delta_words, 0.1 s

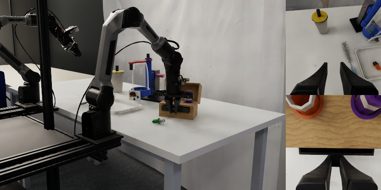R 129 306 1172, 7 98 17, 93 0 -38, 14. L -340 101 1543, 52 74 42, 59 3 -80, 25. Camera 349, 0 20 98, 100 0 0

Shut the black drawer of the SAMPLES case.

R right 5 up 1 away 11 tipaway 0 close 14 L right 0 open 1
